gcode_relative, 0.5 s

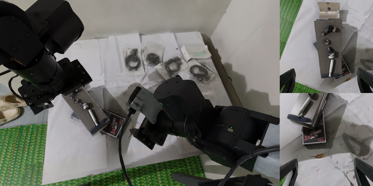R 226 -46 118, 34 53 -78, 83 -56 -2, 85. L 297 147 172, 15 8 -99, 55 -84 1, 90. Camera 113 -10 529, 43 -9 -90, -10 -99 5

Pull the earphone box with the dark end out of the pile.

T1 G91 G1 X-0.4 Y25.3 Z-27.1 A0.1 B-0.5 C2.3 S84.2
T2 G91 G1 X0.8 Y-10.2 Z-16.3 A-0.1 B0.5 C1.0 S89.1
